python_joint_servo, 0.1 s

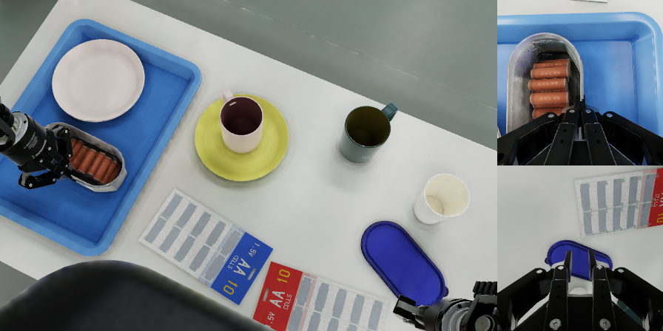R joints 91 -39 -47 106 -30 4 -22, 264 -237 142, 8 13 -99, 1 99 14, 24. L joints -53 43 35 -45 -42 -32 35, 253 408 46, -1 -37 -93, -100 3 0, 2. Camera 112 -23 1000, 30 14 -95, 42 -91 0
right.servo_j([1.590, -0.680, -0.824, 1.852, -0.524, 0.067, -0.384])
right.gripper.move(0.024)
left.servo_j([-0.928, 0.754, 0.612, -0.788, -0.732, -0.567, 0.609])
left.gripper.move(0.002)

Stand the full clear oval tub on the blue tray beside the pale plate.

left.gripper.move(0.020)
